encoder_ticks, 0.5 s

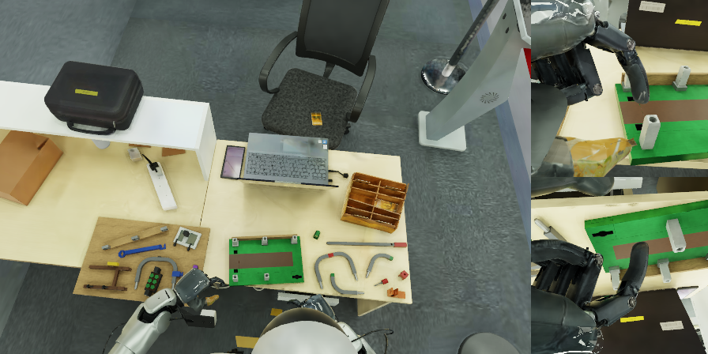R joints 4 -19 38 -101 64 -12 -6, 218 -51 102, 22 64 -73, 73 39 56, 43, tips 26 104 129, 18 152 137, 2 107 74, -19 110 78, -39 109 74. L joints -1 35 -25 -100 -37 -1 -25, 267 189 122, 2 -61 -79, -91 32 -27, 34, tips 55 -110 116, 59 -151 129, 28 -105 68, 7 -114 72, -12 -119 68. Camera 74 43 1320, 46 1 -89, 5 -100 1
2098,1834,2481,902,2780,1915,1976,43,26,104,129,18,152,137,2,107,74,-19,110,78,-39,109,74,2035,2446,1768,911,1623,2036,1764,34,55,-110,116,59,-151,129,28,-105,68,7,-114,72,-12,-119,68

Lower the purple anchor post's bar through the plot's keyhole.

2098,1834,2481,902,2780,1915,1976,40,26,104,129,18,153,137,2,107,74,-19,110,78,-39,109,74,1914,2536,1688,959,1509,2054,1689,31,55,-110,116,59,-151,129,28,-105,68,7,-114,72,-12,-119,68
